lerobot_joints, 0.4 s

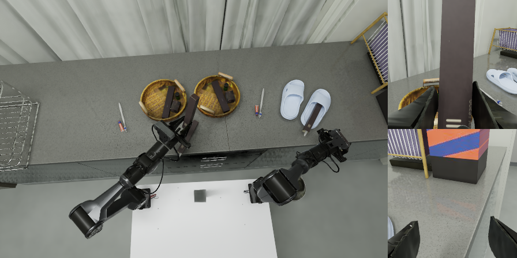R joints -59 76 -31 12 -30 -2, 187 -624 143, 43 -88 -17, -90 -43 -4, 60. L joints -46 60 -41 -5 -14 -1, 261 30 257, 72 -70 -2, -70 -72 1, 27. Camera -43 -8 1017, 33 2 -94, -5 -100 -3
{"right_j1.pos": -59.2, "right_j2.pos": 76.2, "right_j3.pos": -31.0, "right_j4.pos": 11.6, "right_j5.pos": -29.8, "right_j6.pos": -1.8, "right_grip.pos": 60, "left_j1.pos": -46.4, "left_j2.pos": 60.3, "left_j3.pos": -41.0, "left_j4.pos": -5.3, "left_j5.pos": -13.9, "left_j6.pos": -0.6, "left_grip.pos": 27}

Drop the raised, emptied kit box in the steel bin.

{"right_j1.pos": -33.7, "right_j2.pos": 73.2, "right_j3.pos": -45.7, "right_j4.pos": 16.3, "right_j5.pos": -7.6, "right_j6.pos": -2.2, "right_grip.pos": 61, "left_j1.pos": -46.4, "left_j2.pos": 60.3, "left_j3.pos": -41.0, "left_j4.pos": -5.3, "left_j5.pos": -13.9, "left_j6.pos": -0.6, "left_grip.pos": 25}
